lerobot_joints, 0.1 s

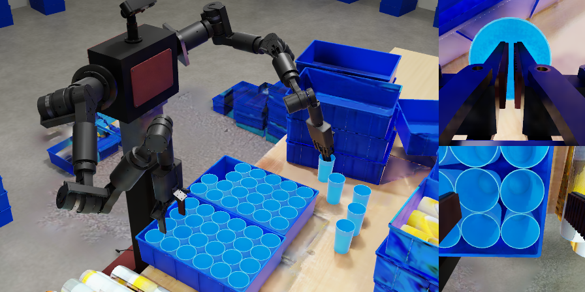R joints -65 49 121 -110 62 143 29, 446 -430 195, 3 1 -100, 2 -100 -1, 86. L joints -11 77 29 -36 -109 81 -114, 655 281 96, 13 35 -93, 94 -35 0, 5. Camera 1207 -1295 1268, -46 68 -56, 83 56 0
{"right_j1.pos": -65.0, "right_j2.pos": 49.4, "right_j3.pos": 121.3, "right_j4.pos": -109.7, "right_j5.pos": 62.2, "right_j6.pos": 142.6, "right_j7.pos": 29.3, "right_grip.pos": 100, "left_j1.pos": -10.8, "left_j2.pos": 77.0, "left_j3.pos": 29.1, "left_j4.pos": -35.9, "left_j5.pos": -109.5, "left_j6.pos": 81.1, "left_j7.pos": -113.5, "left_grip.pos": 6}

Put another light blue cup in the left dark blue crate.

{"right_j1.pos": -65.0, "right_j2.pos": 49.4, "right_j3.pos": 121.3, "right_j4.pos": -109.7, "right_j5.pos": 62.2, "right_j6.pos": 142.6, "right_j7.pos": 29.3, "right_grip.pos": 100, "left_j1.pos": -10.5, "left_j2.pos": 77.4, "left_j3.pos": 29.0, "left_j4.pos": -34.6, "left_j5.pos": -109.8, "left_j6.pos": 81.5, "left_j7.pos": -112.3, "left_grip.pos": 39}
